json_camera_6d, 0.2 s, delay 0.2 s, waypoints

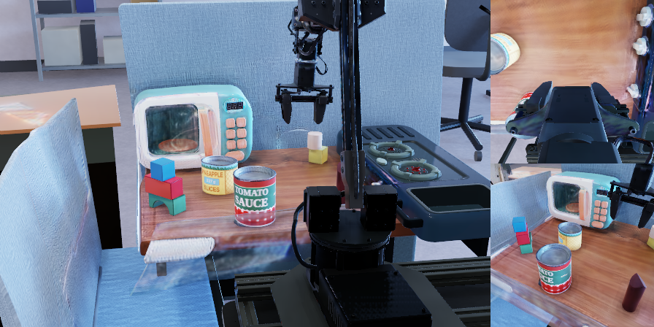R 101 -84 1103, -4 95 31, 99 1 11, 47. Camera 442, -1 -94 -35
{"arm": {"position": [0.101, -0.084, 1.103], "rotation": [-0.102, -0.309, 0.946, 0.994, 0.010, 0.110], "gripper": 0.047}}

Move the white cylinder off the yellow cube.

{"arm": {"position": [0.127, -0.095, 1.194], "rotation": [-0.122, -0.507, 0.854, 0.992, -0.023, 0.128], "gripper": 0.046}}
